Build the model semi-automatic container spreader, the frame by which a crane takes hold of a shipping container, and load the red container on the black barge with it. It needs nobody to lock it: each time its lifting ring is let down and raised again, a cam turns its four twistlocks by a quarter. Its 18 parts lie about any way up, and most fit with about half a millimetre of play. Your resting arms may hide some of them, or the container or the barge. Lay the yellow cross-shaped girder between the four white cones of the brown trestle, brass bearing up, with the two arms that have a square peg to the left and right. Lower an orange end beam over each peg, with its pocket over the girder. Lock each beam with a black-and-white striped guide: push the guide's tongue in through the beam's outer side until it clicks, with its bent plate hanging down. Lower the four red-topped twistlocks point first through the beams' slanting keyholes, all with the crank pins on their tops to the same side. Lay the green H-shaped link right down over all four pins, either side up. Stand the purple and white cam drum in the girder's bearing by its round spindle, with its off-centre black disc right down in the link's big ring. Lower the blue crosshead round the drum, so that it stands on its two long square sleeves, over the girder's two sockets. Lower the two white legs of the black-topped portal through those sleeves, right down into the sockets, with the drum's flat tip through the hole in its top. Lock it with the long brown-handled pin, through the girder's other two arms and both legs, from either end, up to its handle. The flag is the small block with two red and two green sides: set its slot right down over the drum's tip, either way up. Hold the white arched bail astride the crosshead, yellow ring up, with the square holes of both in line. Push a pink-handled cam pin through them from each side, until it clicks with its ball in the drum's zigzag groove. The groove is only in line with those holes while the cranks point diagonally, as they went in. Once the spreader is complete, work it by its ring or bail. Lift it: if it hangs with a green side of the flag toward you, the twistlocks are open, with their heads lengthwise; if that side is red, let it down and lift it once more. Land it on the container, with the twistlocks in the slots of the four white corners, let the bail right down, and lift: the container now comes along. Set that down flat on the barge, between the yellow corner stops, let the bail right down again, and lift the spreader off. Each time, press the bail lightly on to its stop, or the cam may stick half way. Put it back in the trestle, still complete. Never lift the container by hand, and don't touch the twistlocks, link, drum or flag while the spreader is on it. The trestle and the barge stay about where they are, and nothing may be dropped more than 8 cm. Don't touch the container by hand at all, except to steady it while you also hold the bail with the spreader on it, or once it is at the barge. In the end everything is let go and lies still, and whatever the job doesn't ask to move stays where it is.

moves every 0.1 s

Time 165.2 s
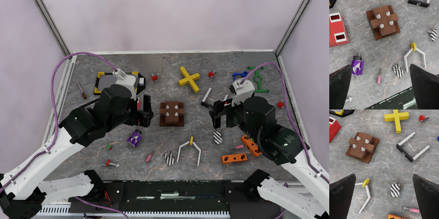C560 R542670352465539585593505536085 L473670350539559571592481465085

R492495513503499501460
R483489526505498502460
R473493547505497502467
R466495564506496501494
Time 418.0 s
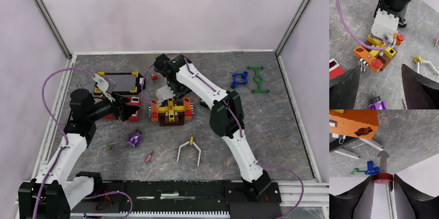C560 R521710400523594526446490584028 L464685367579517559561471426060

R470481476488464502490
R473487484495473506490
R488496482496484505490
R499504480495491504490
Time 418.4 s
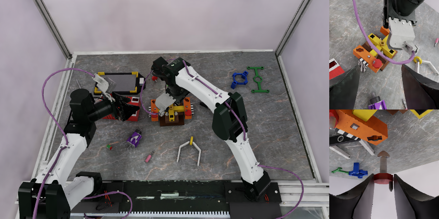C560 R517709396518595525428496570028 L464685367579517559561471426060

R498502484496495504490
R495498489497497504490
R492493493498497505490
R493491493498498505490
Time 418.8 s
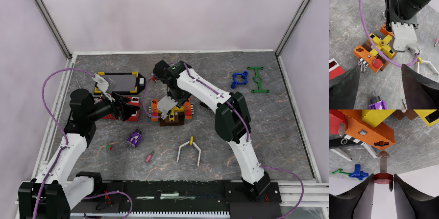C560 R518711395518595524427497568028 L464685367579517559561471426060

R493492492497498504490
R494492491497498504490
R495491492498498504490
R496491493499498503490
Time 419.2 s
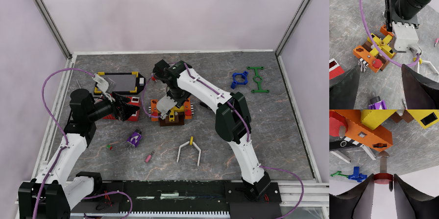C560 R517710394515596523426495567028 L464685367579517559561471426060

R498492495
R500498497
R501504498
R502506499
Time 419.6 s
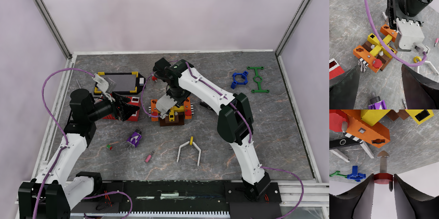C560 R516708393512596524425493566028 L464685367579517559561471426060

R502505500
R501505500
R501505500
R501505501
R501505501
R500505501
R500505500
R501504498
R502503495498499498490
R502504495
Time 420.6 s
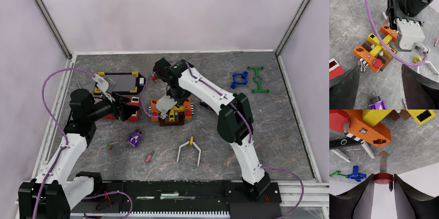C560 R516708393513596524425494566028 L464685367579517559561471426060

R502505495
R502506496
R502506497
R501504498
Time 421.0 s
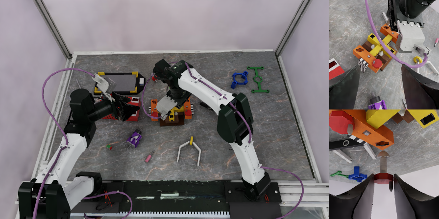C560 R517709392514596522425495566028 L464685367579517559561471426060

R500503499
R500502499
R500502499
R500502499
hold
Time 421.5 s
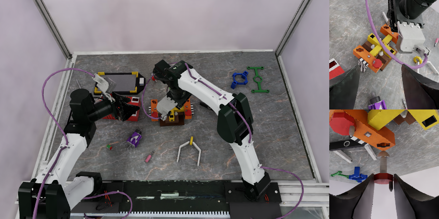C560 R517709391514597522425496566028 L464685367579517559561471426060

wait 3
R499500501501502500490
R499502502502504500490
R499503502502504500490
R499504502501503499490
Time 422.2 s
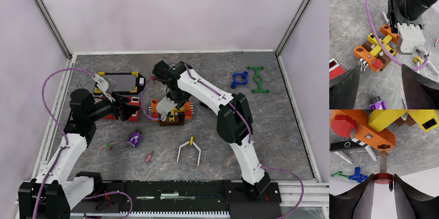C560 R516710391515597522425497566028 L464685367579517559561471426060

R500505502501503499490
R501505503501503499490
R501502503501503500490
R501501503501503500490
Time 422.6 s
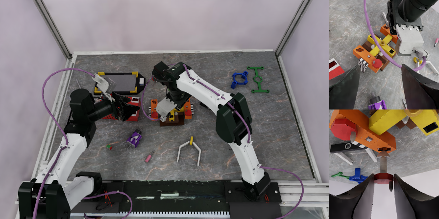C560 R516711391515597521425498566028 L464685367579517559561471426060

R501501503501503500490
R501501503501503500490
R501500503502503500490
R501499503502503500490
R500498503
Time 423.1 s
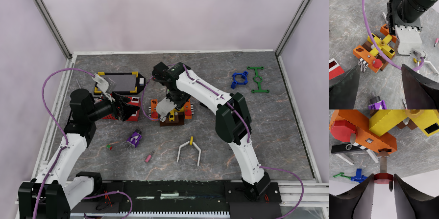C560 R517712391516596521426498567028 L464685367579517559561471426060

R500498503
R499498502
R499497502
R499497502
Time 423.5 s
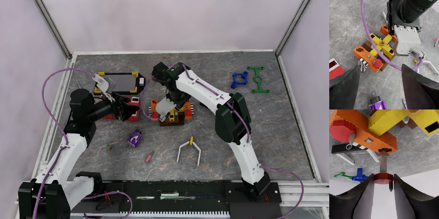C560 R517712391517596521427498568028 L464685367579517559561471426060

R499497501
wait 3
R500501500
R500503500499500499490
R499506500
R498509501
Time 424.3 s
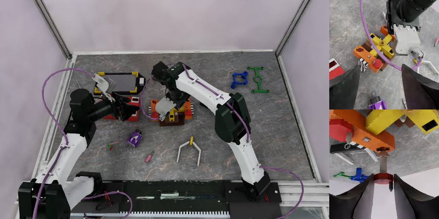C560 R516711392516596522427497568028 L464685367579517559561471426060

R499509500
R499510500498500498490
R499510500
R499510500
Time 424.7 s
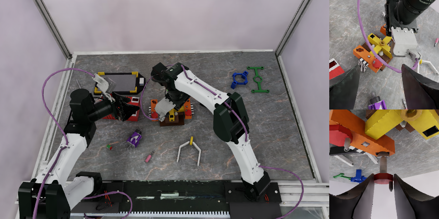C560 R516714392518596521427499568028 L464685367579517559561471426060

R500510499498500498490
R500508500
R500508500
R501506499
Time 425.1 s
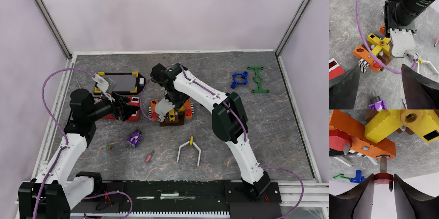C560 R516715392519596520427500568028 L464685367579517559561471426060

R501505499
R501503498
R501503499
R501503498
R501503499
R501503499
R501503499
R501503499
R500502499
R500502499
R500502499
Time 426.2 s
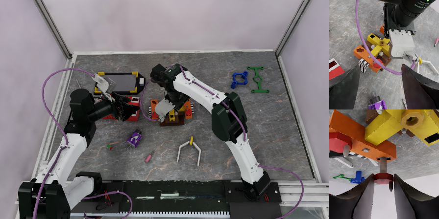C560 R516716392519596519427501568028 L464685367579517559561471426060

hold
hold
hold
hold
R498501501501499501509
